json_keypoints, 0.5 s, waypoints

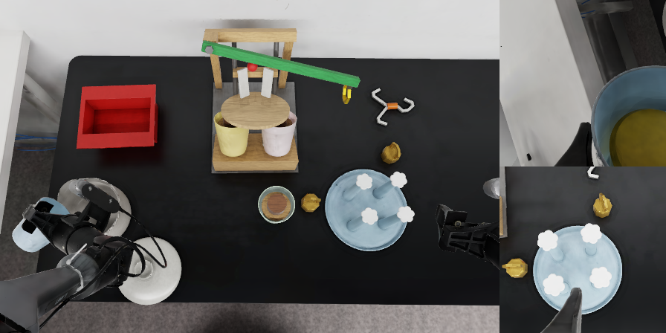R 227 -323 327, 54 -7 -84, -13 -99 0, 86. L 261 356 150, 35 74 -58, -32 -49 -81, 72. Camera 149 -6 859, 28 -1 -96, -2 -100 0
{"right": {"points": [162.7, -314.5, 427.6, 234.1, -270.2, 326.9, 220.9, -375.0, 326.9]}, "left": {"points": [218.9, 268.1, 219.9, 246.2, 334.0, 112.9, 276.1, 378.8, 187.9]}}

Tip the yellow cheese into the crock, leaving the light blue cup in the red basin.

{"right": {"points": [162.7, -314.5, 427.7, 234.2, -270.4, 327.1, 221.1, -375.1, 327.2]}, "left": {"points": [217.9, 267.1, 198.7, 249.8, 344.4, 103.8, 275.4, 376.7, 172.6]}}
